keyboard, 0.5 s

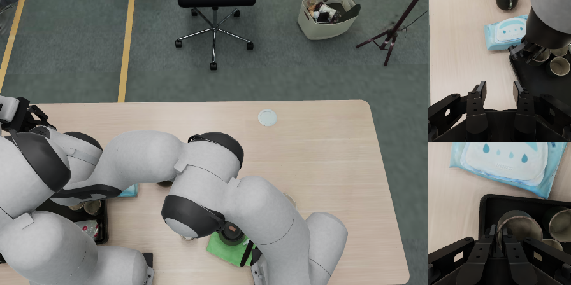R -427 1055 338, -2 100 7, 28 7 -96, 6. L -510 943 421, 47 88 -2, -15 6 -99, 38. Camera 1151, 1 92 39, 100 -1 0

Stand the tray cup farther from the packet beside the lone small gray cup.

R> x6
